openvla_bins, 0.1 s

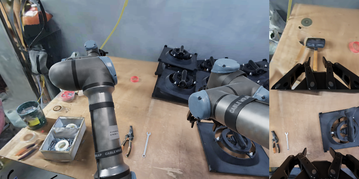R 300 172 705, 0 81 59, 97 14 -19, 87. L -255 -126 1253, 6 48 88, 99 7 -10, 50. Camera 729, 0 -80 -60

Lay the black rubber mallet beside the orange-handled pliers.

128 128 128 128 128 128 255 128 129 130 128 130 130 146
